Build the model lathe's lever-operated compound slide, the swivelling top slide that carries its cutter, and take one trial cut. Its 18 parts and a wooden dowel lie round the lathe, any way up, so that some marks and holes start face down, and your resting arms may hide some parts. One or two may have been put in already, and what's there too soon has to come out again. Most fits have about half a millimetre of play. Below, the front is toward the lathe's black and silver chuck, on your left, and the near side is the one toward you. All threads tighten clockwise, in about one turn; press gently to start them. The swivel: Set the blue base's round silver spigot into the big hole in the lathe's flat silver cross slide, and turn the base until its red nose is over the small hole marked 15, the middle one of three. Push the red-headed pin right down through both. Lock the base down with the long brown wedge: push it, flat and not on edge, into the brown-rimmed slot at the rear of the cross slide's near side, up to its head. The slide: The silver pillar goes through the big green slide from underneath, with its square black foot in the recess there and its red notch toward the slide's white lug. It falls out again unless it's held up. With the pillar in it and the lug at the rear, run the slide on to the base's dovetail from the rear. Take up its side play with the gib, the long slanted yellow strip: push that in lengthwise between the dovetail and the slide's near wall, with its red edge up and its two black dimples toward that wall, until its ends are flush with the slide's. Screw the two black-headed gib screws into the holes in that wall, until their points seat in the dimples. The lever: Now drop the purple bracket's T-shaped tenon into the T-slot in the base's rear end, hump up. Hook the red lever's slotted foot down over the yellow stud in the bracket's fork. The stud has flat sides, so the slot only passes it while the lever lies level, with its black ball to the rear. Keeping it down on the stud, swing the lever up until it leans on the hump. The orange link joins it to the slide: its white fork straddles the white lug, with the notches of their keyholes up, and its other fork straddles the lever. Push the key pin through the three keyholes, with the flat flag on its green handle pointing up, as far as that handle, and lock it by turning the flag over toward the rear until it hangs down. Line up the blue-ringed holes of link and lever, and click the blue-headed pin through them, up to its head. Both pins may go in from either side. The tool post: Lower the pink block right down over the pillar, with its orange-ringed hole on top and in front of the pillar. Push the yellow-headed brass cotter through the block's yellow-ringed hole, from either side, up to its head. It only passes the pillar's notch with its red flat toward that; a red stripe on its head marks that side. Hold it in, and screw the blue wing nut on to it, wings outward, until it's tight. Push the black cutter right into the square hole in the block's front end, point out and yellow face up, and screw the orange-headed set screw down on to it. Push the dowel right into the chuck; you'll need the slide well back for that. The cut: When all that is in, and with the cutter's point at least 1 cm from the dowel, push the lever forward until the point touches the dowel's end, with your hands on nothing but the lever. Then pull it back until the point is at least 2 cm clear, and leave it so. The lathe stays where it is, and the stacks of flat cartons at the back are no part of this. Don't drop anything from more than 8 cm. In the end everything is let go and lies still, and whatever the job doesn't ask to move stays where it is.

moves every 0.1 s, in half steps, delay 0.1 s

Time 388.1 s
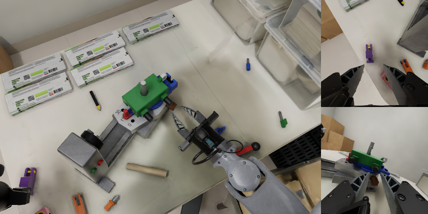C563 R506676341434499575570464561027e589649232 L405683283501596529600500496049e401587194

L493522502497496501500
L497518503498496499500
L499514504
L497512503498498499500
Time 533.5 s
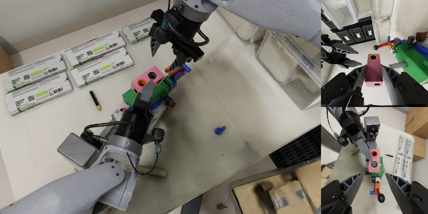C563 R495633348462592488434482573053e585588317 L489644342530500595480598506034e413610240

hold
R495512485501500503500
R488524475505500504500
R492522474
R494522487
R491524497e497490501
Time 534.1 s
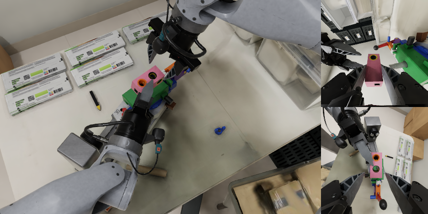C563 R493636345460591490435479573053e587589316 L489644342530500595480598506034e413610240

R491526497500498500500e497488501
R494516500
R492512499
R492512497
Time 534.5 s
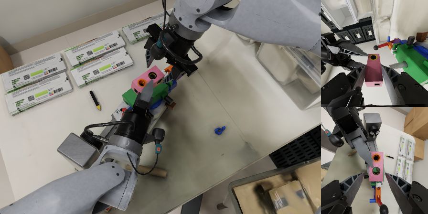C563 R492640345460591490434479572053e586588316 L489644342530500595480598506034e413610240

R497510497
R498510499
R497512503
R496512505e496490501
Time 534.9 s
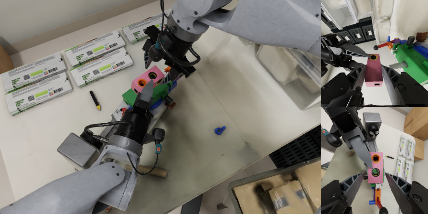C563 R491642345460591490434479572053e586588317 L489644342530500595480598506034e413610240

R497510503e497488501
R497502503503500499460
R497500501502500501460
R498500499502500501461
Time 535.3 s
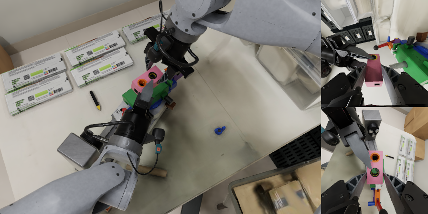C563 R491644346460591490434479572038e585587317 L489644342530500595480598506034e413610240

R498500499502500501464
R498500499500500500464
R498500499500500500464
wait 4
L502500501500500500514
L503500499500500500512
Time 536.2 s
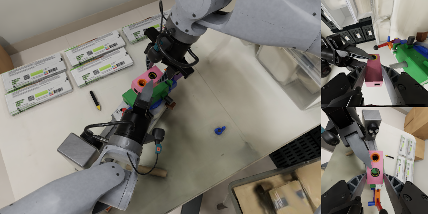C563 R491644346460591491434479572036e585587317 L489644342530500595480598506034e413610240

L503500499500500500510
hold
L490500482
L485500463
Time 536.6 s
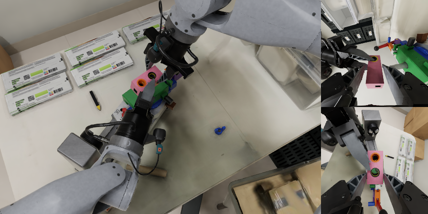C563 R490643346460591491434478572036e585587317 L491643342531500595480598507044e413609239

L477504475
R492510510497500490490 L476504479
R485516518491500482490 L476502472
R480514516491500482490e434478519 L476504472
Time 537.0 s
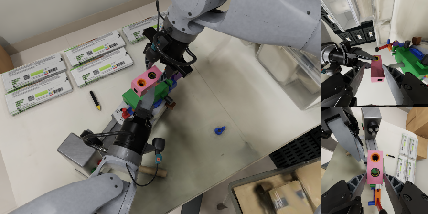C563 R490645347464593489434483573036e582587318 L490643336532500595481598507044e411609236

R484506509497500490490e460476511 L480504485e492508474
R490502509499498491490 L482504496e496510482
R492504512497500490490 L483506500
R488506509497500490490 L485502501
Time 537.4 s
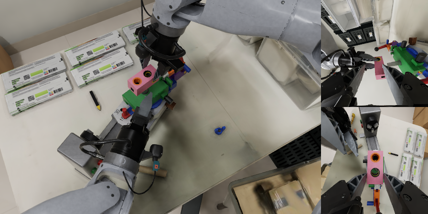C563 R488647349472595485433492574036e573584321 L489643333532500595481598507044e409610233

R491506507496500492490 L487502502
R494504506496500494490 L487502502
R494504506498500495490e472476501 L487502502
R494506506498500493490e470474500 L487502502
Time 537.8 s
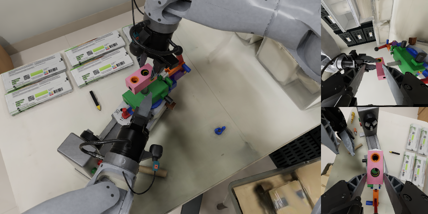C563 R486648350477596483433497574036e567583322 L488643333532500595481598507044e409610233

R494502511501500492490 L487502502
R494498504 L489502500e500510489
L493502502e500510489
L496502501
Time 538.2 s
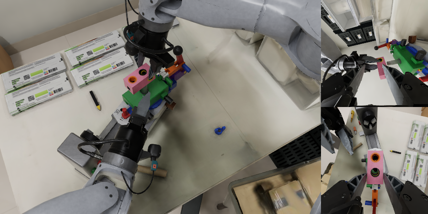C563 R485649352480596483433500574036e563580322 L487643333531500595480598507044e409610231

hold
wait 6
R501504498 L482498490488492498500
R499506497503500503490 L466494477474484495500
R501510498 L459484471470482494500
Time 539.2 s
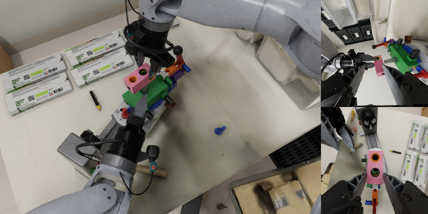C563 R485649352480596483433499574036e563580322 L484645331527507596481598498044e408609229

R503512499 L459482471470482494500
R502512501e496488499 L459482473470482494500
R500512500e494484498 L458482475473482493500
R501508503 L458484475473482493500e488476473
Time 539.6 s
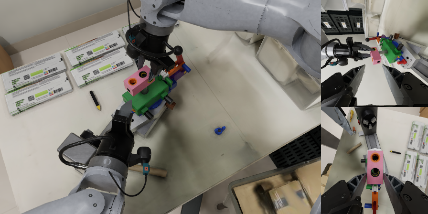C563 R485651351479596483433498574036e564580322 L476643325514529595487595473044e404602224

R500508500 L457490472470482494500
R500506500 L456490474472482495500
R500504500 L457490477472482495500
R500504500 L457494477472482495500
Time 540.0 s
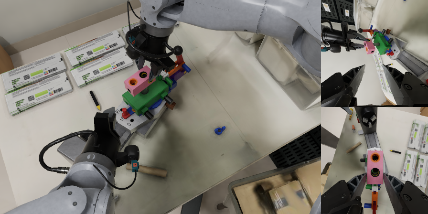C563 R485652352479596484433498574036e563579322 L467644319504550586497586450044e402597219

R500504500 L455494476472482495500
R501504498e494486498 L456496474472480495500
R500504500e494484498 L455496478472480495500
L455500478470482494500
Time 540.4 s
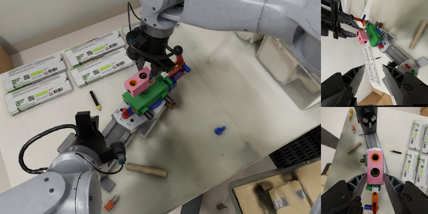C563 R485653351479596483433498574036e563578321 L459644312496569572509572432044e401591217

L452498479472480496500
L452500479472480496500
L453502477472480496500
L457504477470482496500
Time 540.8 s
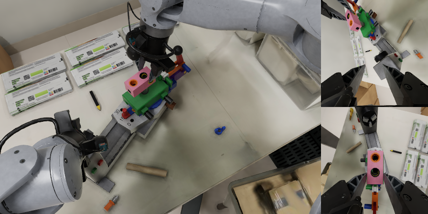C563 R485653351479596483433498574036e563577321 L449646307491584554523554419044e401583217

Re494488498 L460506475469484498500
Re494486498 L464510477470484496500
L465512473470482496500
L467514472470482496500
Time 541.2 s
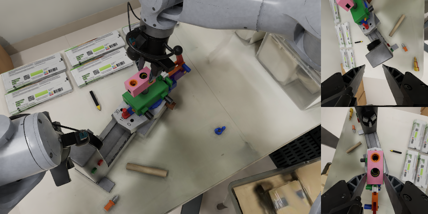C563 R485653351479596483433498574036e562575321 L440648300489594532536533413044e402575218

L467516472470484496500
L468524465468484495500
L470528460468482495500e514470522
L475538455480490497500e506480502
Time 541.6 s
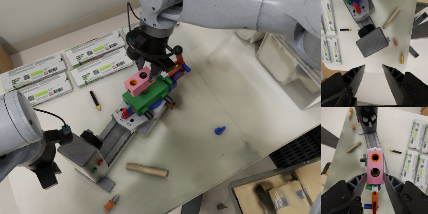C563 R485653351479596484433498574036e562575321 L434652292492599508549511413044e403572220

L473542455490498503500
Re494486498 L480546447494498500500
Re494486498 L489550447
L498554444
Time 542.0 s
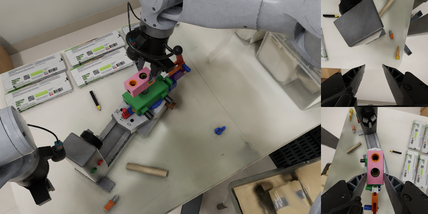C563 R485653351479596483433498574036e562574321 L429661283492600501551505414044e403572217

L501556443
L505554443e493514470
L512552443e497512473
L512548443
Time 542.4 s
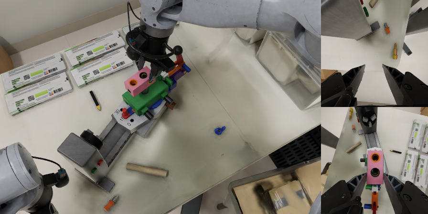C563 R485653352479596484433498574036e562573321 L429671273492600501551505414044e401576210

L520548443
L527546442
L527542446
Re494488498 L519528462
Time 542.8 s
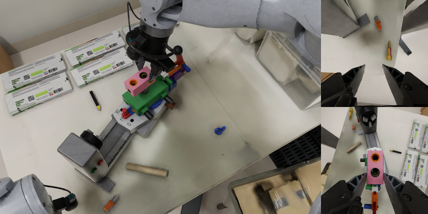C563 R485653352479596484433498574036e561573321 L433681263492600501551505414044e400581206

Re494488498 L514524471
L512524477
L513524475
L512520479
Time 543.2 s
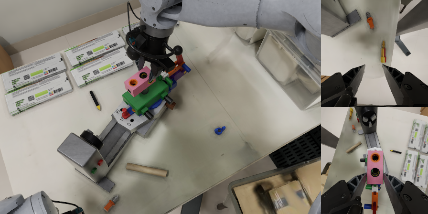C563 R485653352479596484433498574036e561572320 L436686258492600501552505415044e400581205

L510516482
L507514486
L506510487e502488518
L508508490e501484522
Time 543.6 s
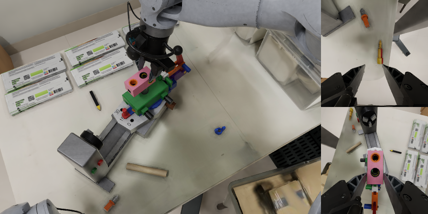C563 R485653352479596484433498574036e561572320 L438689255492600500553504415044e400582205

L504506495
L505508493
L507508492
Re494490498 L507506492e503484522
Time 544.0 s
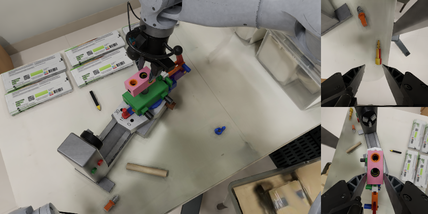C563 R485653352479596484433498574036e561572320 L438690253492600501552505415044e400581207

Re494490498 L504504495e503482522
hold
hold
hold
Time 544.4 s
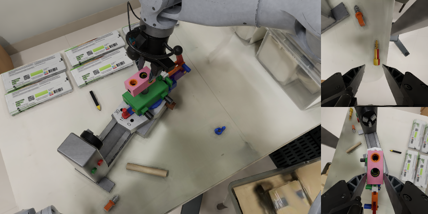C563 R485652352479596484433498574036e560571320 L439691252492600500552504415044e401579209

hold
hold
hold
hold
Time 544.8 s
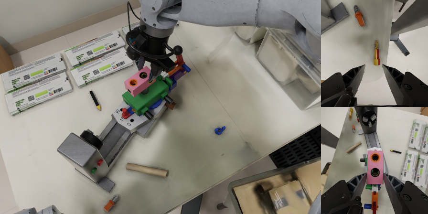C563 R485653352479596484433498574036e560571320 L439691252492600500552504415044e401579210

hold
R500512500 L500526494498498499500
R500520500 L500548489497496497500
R501524496 L501552485495498496500
R501516496 L499530491e504496531
R503522499498498499490 L500518494e504488531
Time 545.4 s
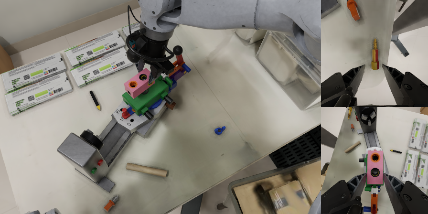C563 R485655352479596484433498574036e560572320 L439699251494600498553502415044e401582212

R503528499 L497514497
R503524499 L499510497
R501520498 L501504496498500499489
R501520498 L500502500500500500489e505484521
